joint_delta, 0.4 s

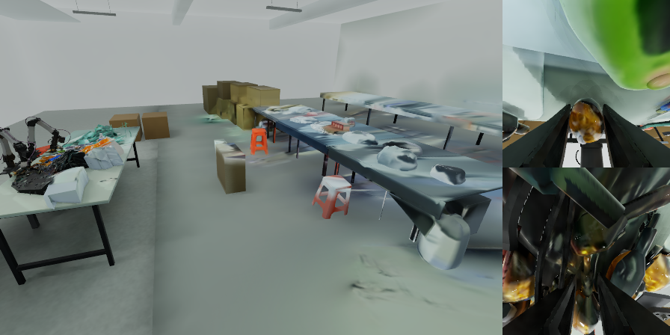R joints -38 99 58 -53 0 35, 211 -392 41, -6 4 -100, -95 -31 5, 28. L joints 12 105 54 -60 -1 3, 193 275 13, -37 -6 -93, 15 -99 0, 43. Camera 1726 -3287 1052, 27 88 -39, 95 -30 0

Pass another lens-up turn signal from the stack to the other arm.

R503503502498502508472 L500500500500500499510
